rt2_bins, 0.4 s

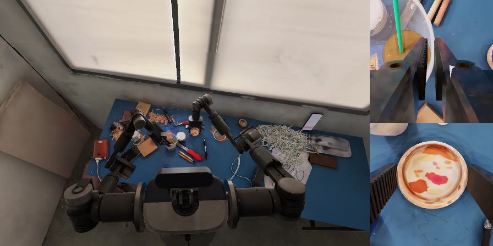R 523 -77 16, 0 0 -100, -9 -100 0, 63. L 397 100 113, -16 -42 -89, -98 19 9, 6. Camera -80 -3 1310, 46 0 -89, -4 -100 -1

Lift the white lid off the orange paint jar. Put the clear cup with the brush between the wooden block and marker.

0 128 128 139 128 128 128 59 130 129 138 128 128 130 254
